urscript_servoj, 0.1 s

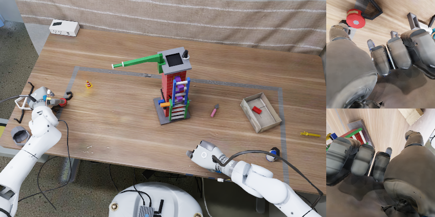R joints -93 -82 9 -129 -58 18 1, 380 -163 96, 42 -4 -91, -56 -80 -22, 41, tips -53 -137 235, -49 -187 235, -20 -143 134, 1 -143 131, 21 -149 124. L joints 47 52 20 -99 9 58 0, 596 491 53, 24 -10 -96, 42 91 1, 49, tips -70 136 220, -69 196 221, -32 149 122, -11 151 120, 9 156 112. Camera 32 -62 1116, 47 6 -88, 12 -99 0
servoj([-1.6211, -1.4373, 0.1649, -2.2536, -1.0117, 0.3184, 0.0133]) # right
rq_move(145) # right
set_thumb([-0.053, -0.137, 0.235]) # right
set_index([-0.049, -0.187, 0.235]) # right
set_middle([-0.020, -0.143, 0.134]) # right
set_ring([0.001, -0.143, 0.131]) # right
set_little([0.021, -0.149, 0.124]) # right
servoj([0.8287, 0.9060, 0.3485, -1.7252, 0.1585, 1.0202, -0.0043]) # left
rq_move(123) # left
set_thumb([-0.070, 0.136, 0.220]) # left
set_index([-0.069, 0.196, 0.221]) # left
set_middle([-0.032, 0.149, 0.122]) # left
set_ring([-0.011, 0.151, 0.120]) # left
set_little([0.009, 0.156, 0.112]) # left

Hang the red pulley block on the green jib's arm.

servoj([-1.3861, -1.4381, -0.0344, -2.2174, -0.9809, 0.3976, 0.0804]) # right
rq_move(137) # right
set_middle([-0.020, -0.142, 0.135]) # right
rq_move(116) # left
set_thumb([-0.070, 0.137, 0.220]) # left
